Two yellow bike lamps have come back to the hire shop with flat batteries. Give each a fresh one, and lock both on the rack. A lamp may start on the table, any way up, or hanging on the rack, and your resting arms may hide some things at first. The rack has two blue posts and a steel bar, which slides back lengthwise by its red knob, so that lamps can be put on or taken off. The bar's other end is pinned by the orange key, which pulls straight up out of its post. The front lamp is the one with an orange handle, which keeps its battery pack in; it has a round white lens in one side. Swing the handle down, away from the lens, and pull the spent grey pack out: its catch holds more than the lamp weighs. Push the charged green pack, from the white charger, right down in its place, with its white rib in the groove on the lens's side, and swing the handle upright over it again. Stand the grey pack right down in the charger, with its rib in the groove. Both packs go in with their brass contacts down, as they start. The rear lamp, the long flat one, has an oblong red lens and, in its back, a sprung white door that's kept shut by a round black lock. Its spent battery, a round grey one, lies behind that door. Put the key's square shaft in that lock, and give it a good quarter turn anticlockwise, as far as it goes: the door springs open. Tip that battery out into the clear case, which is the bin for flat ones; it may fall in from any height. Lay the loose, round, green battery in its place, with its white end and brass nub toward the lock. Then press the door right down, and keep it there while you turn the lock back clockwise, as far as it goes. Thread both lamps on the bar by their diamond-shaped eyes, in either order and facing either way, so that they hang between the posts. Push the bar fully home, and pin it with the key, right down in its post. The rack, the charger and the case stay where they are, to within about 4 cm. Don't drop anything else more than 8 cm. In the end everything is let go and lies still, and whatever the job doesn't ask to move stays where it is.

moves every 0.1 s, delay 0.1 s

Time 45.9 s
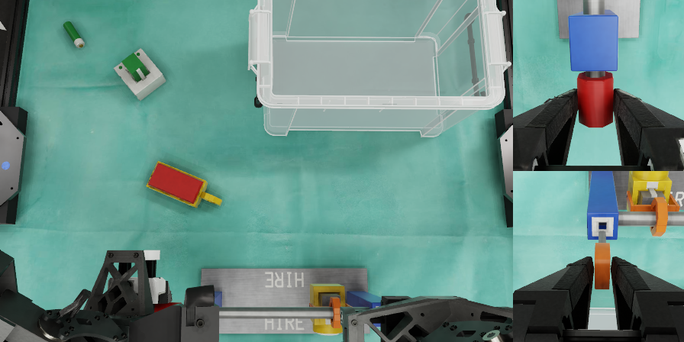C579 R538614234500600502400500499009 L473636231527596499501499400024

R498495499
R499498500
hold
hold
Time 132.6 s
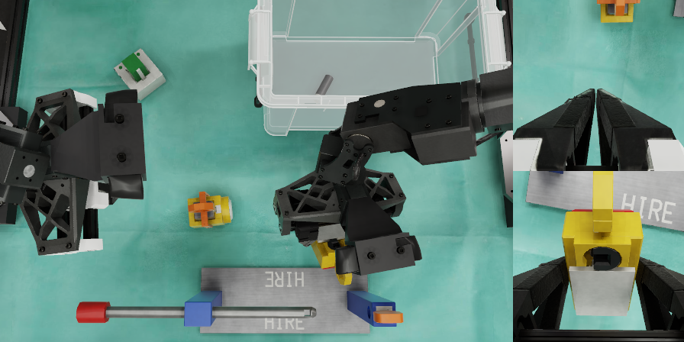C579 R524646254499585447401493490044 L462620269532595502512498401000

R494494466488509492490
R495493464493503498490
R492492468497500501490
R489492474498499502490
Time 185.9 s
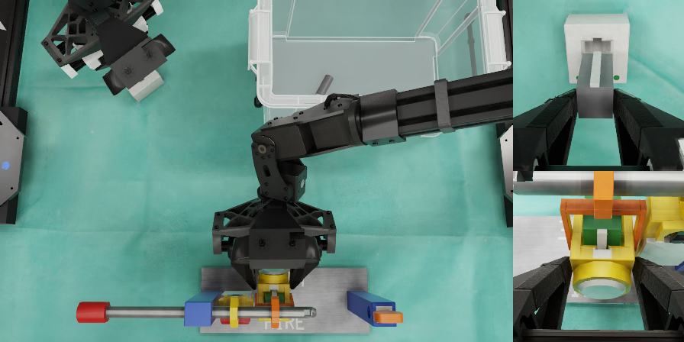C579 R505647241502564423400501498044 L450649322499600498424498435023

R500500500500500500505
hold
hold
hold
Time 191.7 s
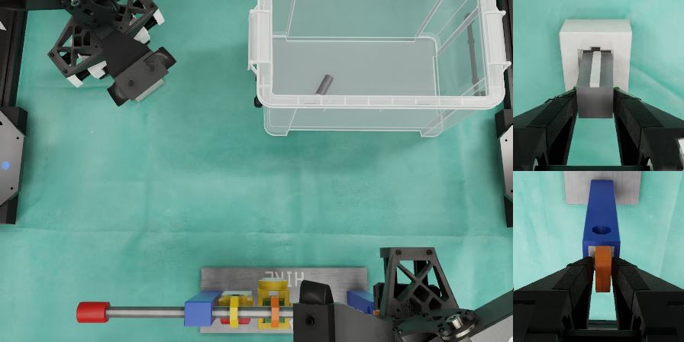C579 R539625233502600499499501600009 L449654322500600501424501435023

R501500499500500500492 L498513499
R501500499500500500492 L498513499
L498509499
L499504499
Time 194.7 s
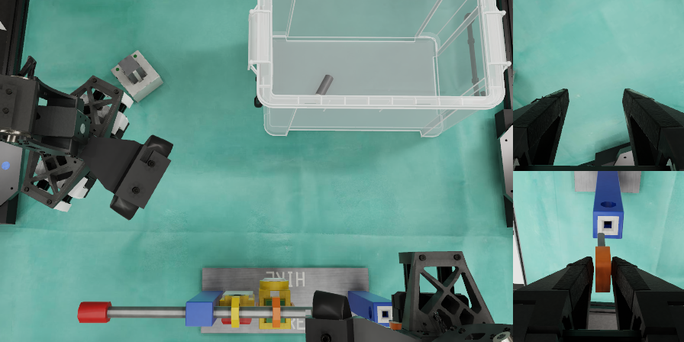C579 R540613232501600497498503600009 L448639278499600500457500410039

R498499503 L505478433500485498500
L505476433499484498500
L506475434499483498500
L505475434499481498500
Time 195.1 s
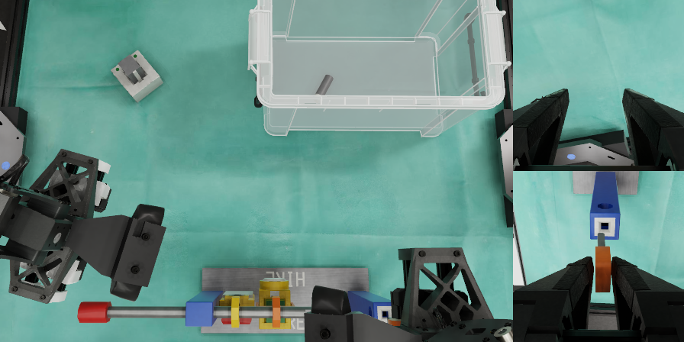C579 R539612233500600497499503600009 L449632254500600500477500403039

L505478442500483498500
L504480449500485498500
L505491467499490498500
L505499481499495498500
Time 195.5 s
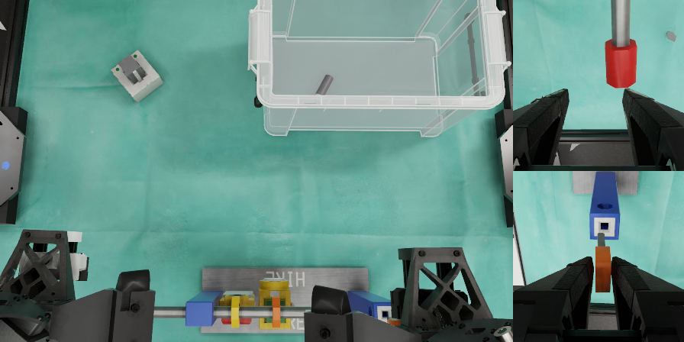C579 R539612233500600497499503600009 L449626233501600500500500400039

L506500492499497498500
L505497496
L504496497
L504496498
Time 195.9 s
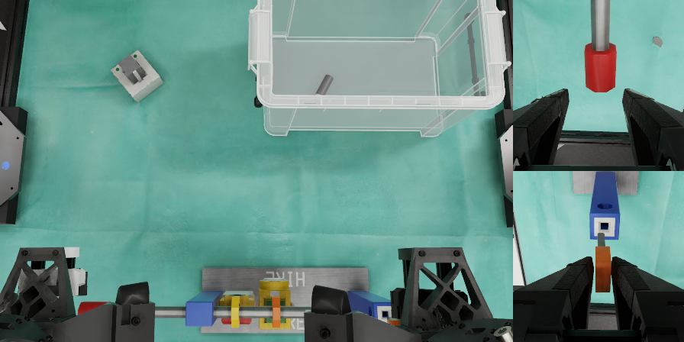C579 R539612233500600497499503600009 L449628232501600500503500400039

L504495498
L504495498
L503496498
L502497499
L501498500
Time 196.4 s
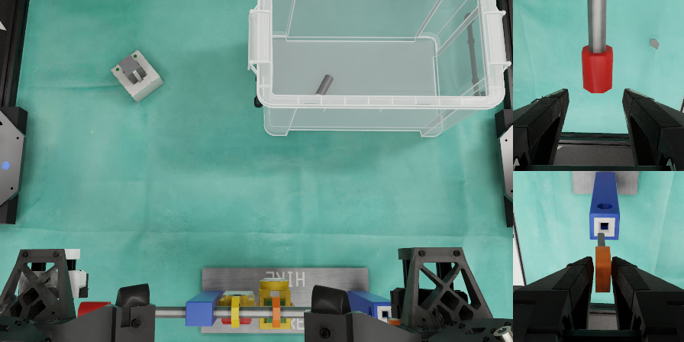C579 R539612233500600497499503600009 L450627231502600499503499400039

hold
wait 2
L501509501
L502520501499501501500
L502527501
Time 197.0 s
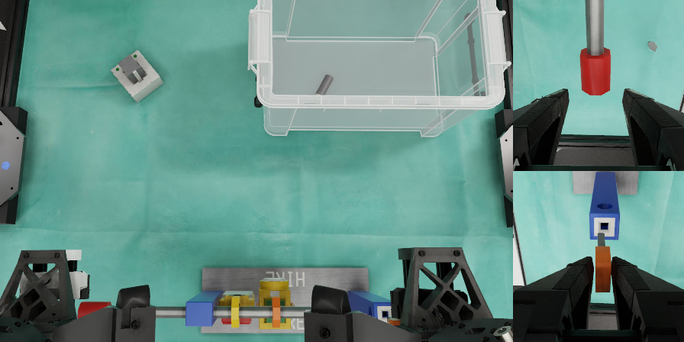C579 R539612233500600497499503600009 L451628231503600498502498400039

L501528503
L500520504
L499512505
L499507505
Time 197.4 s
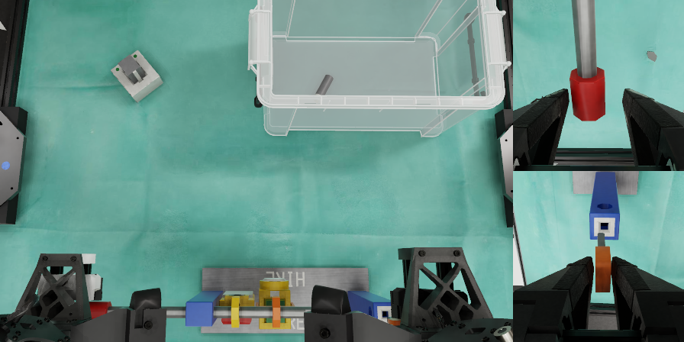C579 R539612233500600497499503600009 L451634230503600498501498400039

L499506505
L499506505
L499505506
L499504504500499501472
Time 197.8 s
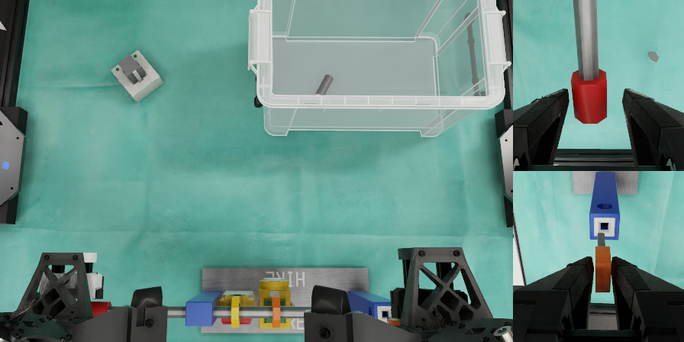C579 R539612233500600497499503600009 L451635230502600498501498400039

L500502502500499500472
L500500500500500500482
L500501500500500500488
L500500501500500500488
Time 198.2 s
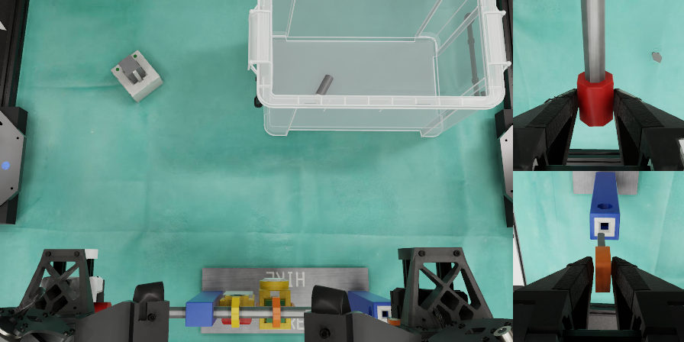C579 R539612233500600497499503600009 L451635231502600498502498400024

L500501501500500500488
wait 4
L509500501
L518500500
L529500500
L536500501
L539500500
L540500500
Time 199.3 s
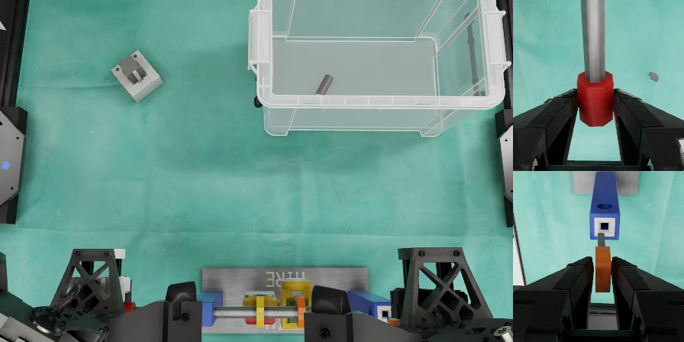C579 R539612233500600497499503600009 L460635231502600498502498400024

L534499500
L528500501
L522500501
L518500500
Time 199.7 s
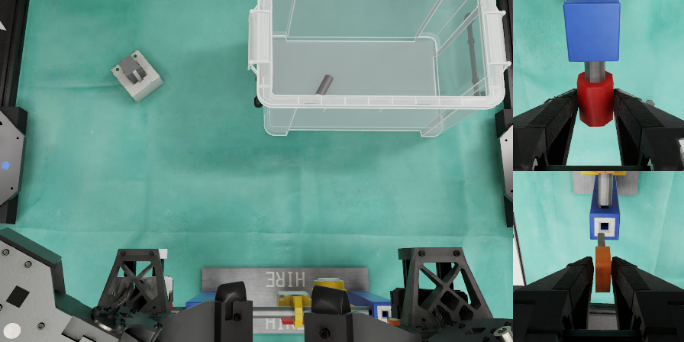C579 R539612233500600497499503600009 L471635231502600498502498400024

L512500500
L507499500
L505499500
L505500500
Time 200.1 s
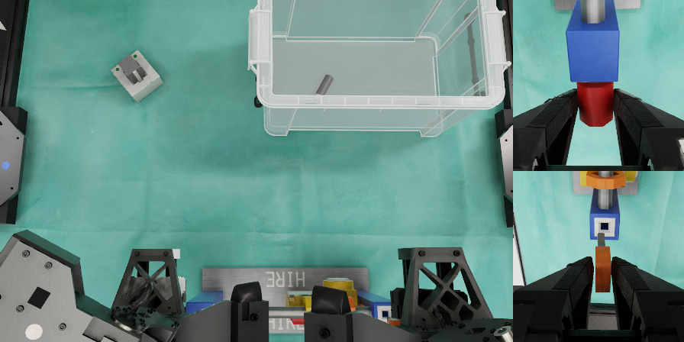C579 R539612233500600497499503600009 L473635231501600498502498400024

L505500500
L505499500
L505500500
L505499500
L505499500
L505500500
L505499500
L505499500
L505499500
R500501501503500498492 L505499500
R501502502505500496492 L505499500
R500506501505500496492 L504500500
R500509500503500497492 L505501501
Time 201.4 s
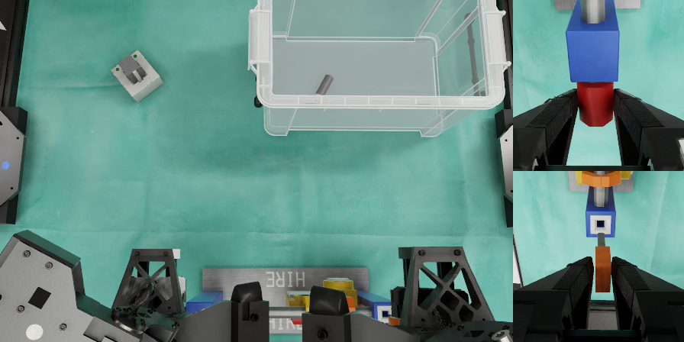C579 R539612234503600500499500600009 L473635231501600498502498400024

R500511499 L505500500
R500512499 L505499500
R501511499 L505499500
R502509500 L505499500
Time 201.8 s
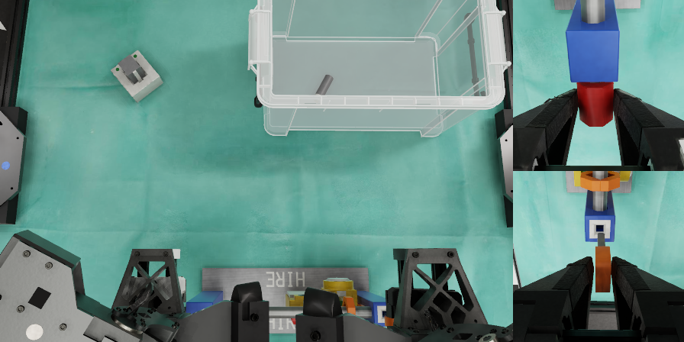C579 R538613233502600501499500600009 L473635231501600498502498400024

R503508501 L504501501
R503508500 L504500500
R503508500 L505499500
R503508501 L506499500
R503506500 L505500500
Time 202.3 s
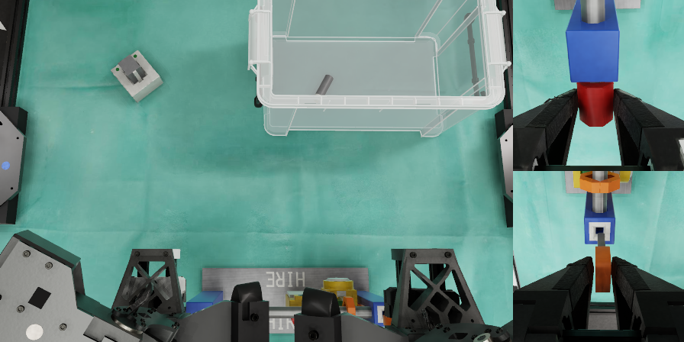C579 R539614234503600501499499600009 L473635231501600498502498400024

R502503499 L505500501
R501505500 L505500500
R500506500 L505499500
R500511500 L505500500
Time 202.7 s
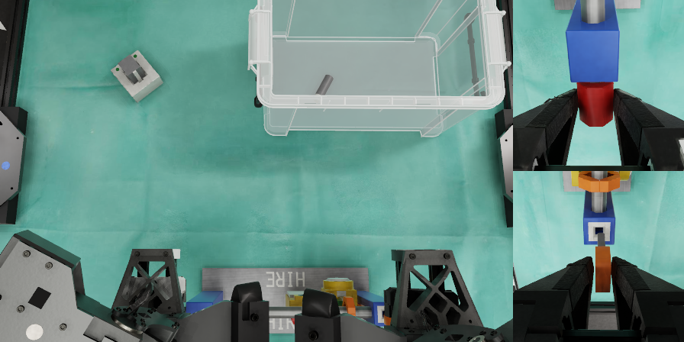C579 R539616234504600502499498600009 L473635231501600498502498400024

R499513500 L505499500
R499515499 L505499500
R499516500 L505500500
R499515500 L504500500
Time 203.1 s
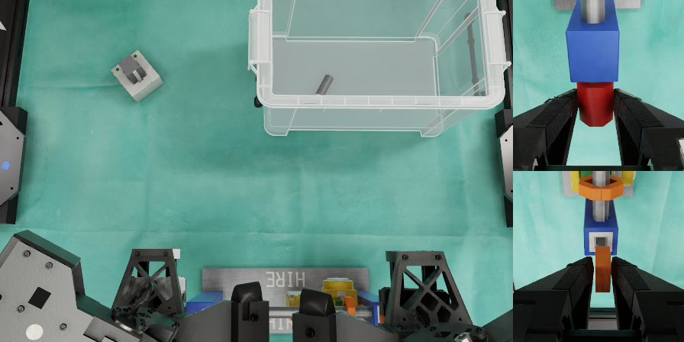C579 R539620233504600502499498600009 L473635231501600498502498400024

R499515501 L505499500
R499509500 L505499501
R499504500 L505499500
L505499500
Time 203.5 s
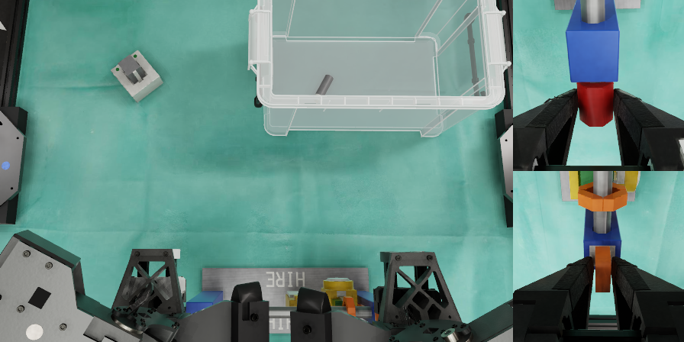C579 R539625233504600502499498600009 L473635231501600498502498400024

L505499500
L504500500
L505500500
L505500500
L505499500
L505500500
L505499500
L505499500
L505499501
L505499501
L504500500
R500500501500500501518 L505500500500500499519
R499500500500500501518 L505500500500500499519
R500500501500500500514 L504499500500500499515
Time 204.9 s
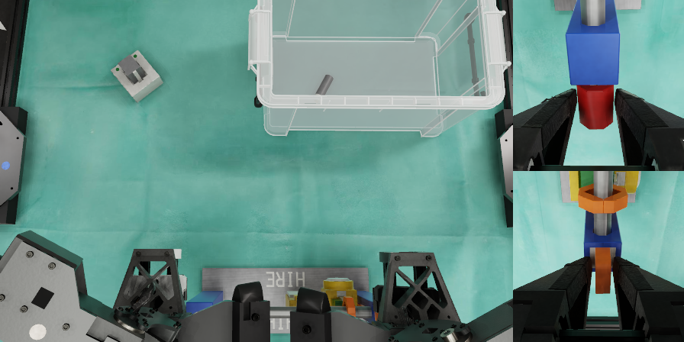C579 R539625233503600502499498600018 L474636232501600498502498400033

R502499501 L503495498
R502499500 L502495498
L501496499
L500497499
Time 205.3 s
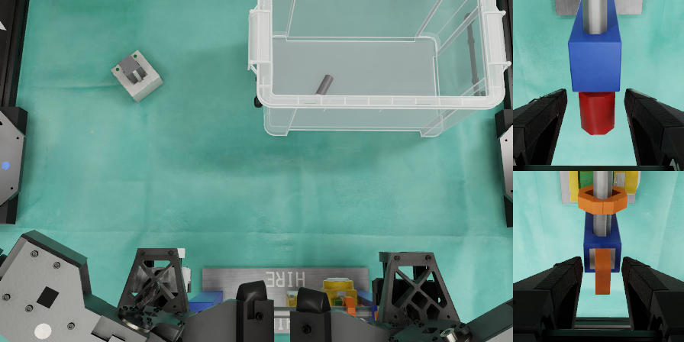C579 R539625233504600502499498600026 L475636232501600498502498400041

R500489501 L500488499
R500479500 L500479499
R503470502499500503500 L492472509500500494500
R505465503498500505500 L484468518499500488500
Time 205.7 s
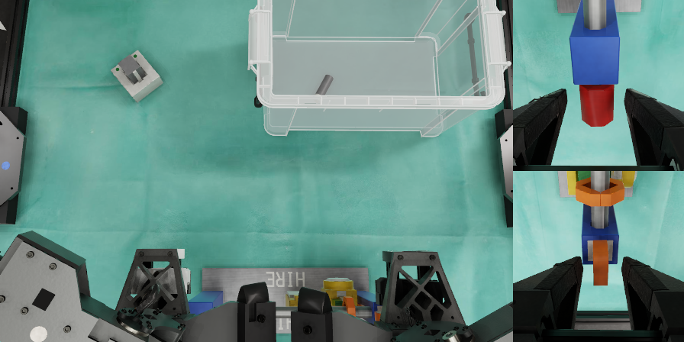C579 R540623234505600503499497600026 L475633232502600499502499400041

R513469518499500513500 L474474529500500482500
R521476530499499521500 L467484536500500478500
R528485538499499525500 L465490538500500478500
R531493539500499526500 L465493535500501478500
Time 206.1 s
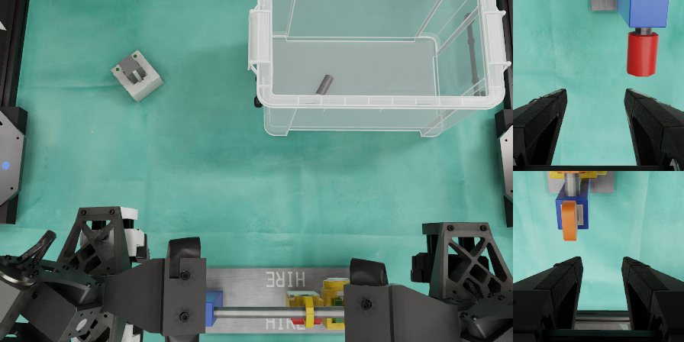C579 R547612243485599501499499600026 L466622244528596498502497400041

R529498535500499522500 L472498527501501484500
R525500531501498519500 L479501520501501489500
R515502519501498511500 L488505510501501495500
R506503508501499505500 L493506504
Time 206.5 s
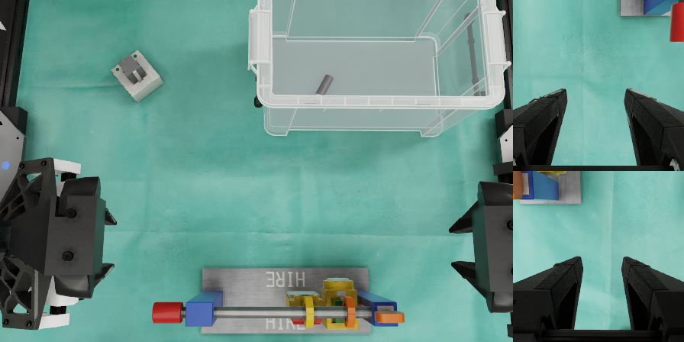C579 R555611253464593501500499600026 L460620252543590498502497400041

R501504501 L496507500
R500504499 L497507499
R500504498 L497507499
R499503498 L497507499
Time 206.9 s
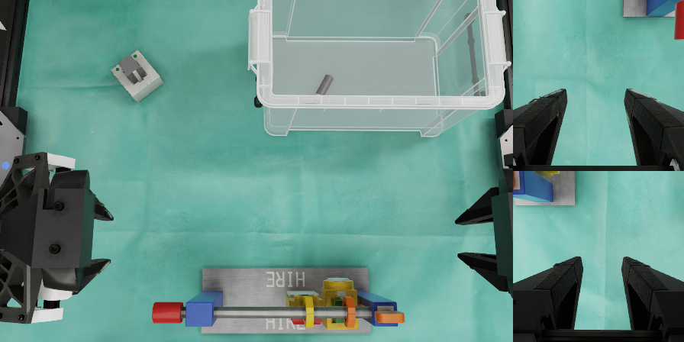C579 R556611255461592501499499600026 L459620253545589498501497400041

R499503499 L498506499
R499502499 L499505499
L499503500
hold
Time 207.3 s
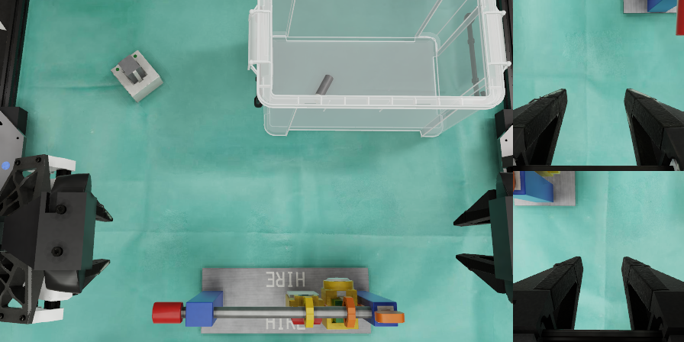C579 R556612255461592501499499600026 L458621253544590498501497400041

hold
hold
hold
hold
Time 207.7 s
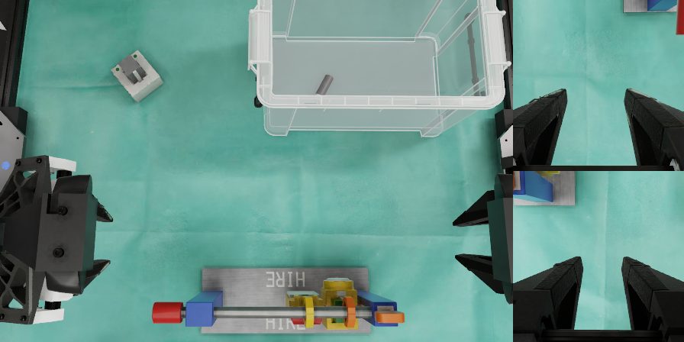C579 R556612254461592501499498600026 L458621252544590498501497400041

hold
hold
hold
hold
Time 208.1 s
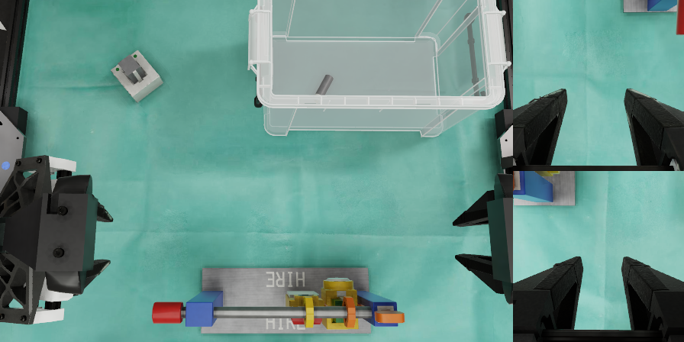C579 R556612254461592501499498600026 L458621252544590498501497400041

hold
hold
hold
hold
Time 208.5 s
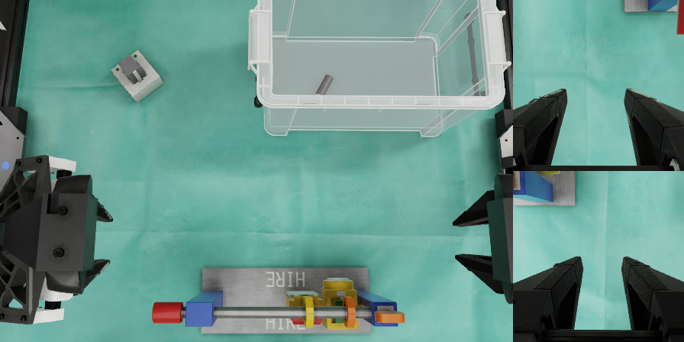C579 R556612254461592501499498600026 L458621253544590498501498400041

done
